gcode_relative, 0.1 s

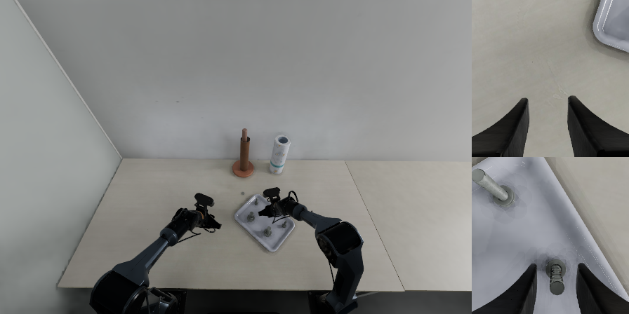R 379 -134 44, 36 10 -93, 25 -97 -1, 32. L 299 165 135, 41 -18 -89, -40 -92 0, 32. Camera -61 43 952, 66 0 -75, 0 -100 0

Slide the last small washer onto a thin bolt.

T1 G91 G1 X2.9 Y2.7 Z18.0 A-0.1 B0.1 C0.1 S32.8
T2 G91 G1 X0.0 Y0.0 Z0.0 A0.0 B0.0 C0.0 S32.7
